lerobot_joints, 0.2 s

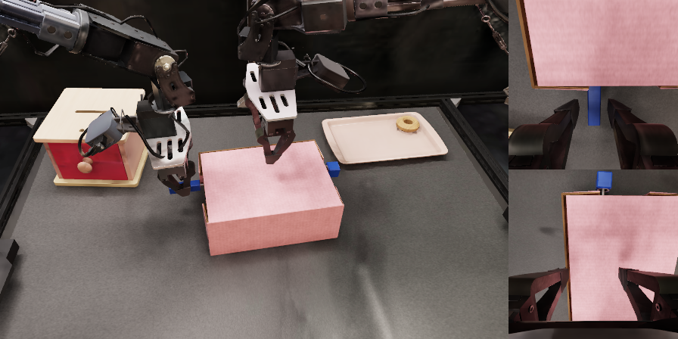R joints -22 31 -20 -1 79 152, 188 -4 108, 0 -2 -100, -99 -10 1, 60. L joints 26 10 22 1 58 -159, 164 132 58, 0 0 -100, -100 -9 0, 31. Camera -314 55 530, 73 -6 -69, -8 -100 0
{"right_j1.pos": -21.7, "right_j2.pos": 31.2, "right_j3.pos": -19.7, "right_j4.pos": -0.8, "right_j5.pos": 78.6, "right_j6.pos": 152.3, "right_grip.pos": 95, "left_j1.pos": 25.9, "left_j2.pos": 10.2, "left_j3.pos": 22.1, "left_j4.pos": 1.1, "left_j5.pos": 57.5, "left_j6.pos": -158.6, "left_grip.pos": 49}

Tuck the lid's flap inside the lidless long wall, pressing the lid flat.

{"right_j1.pos": -23.0, "right_j2.pos": 23.6, "right_j3.pos": -11.7, "right_j4.pos": -0.5, "right_j5.pos": 77.1, "right_j6.pos": 151.1, "right_grip.pos": 96, "left_j1.pos": 25.9, "left_j2.pos": 7.4, "left_j3.pos": 21.3, "left_j4.pos": 1.1, "left_j5.pos": 61.5, "left_j6.pos": -158.6, "left_grip.pos": 51}
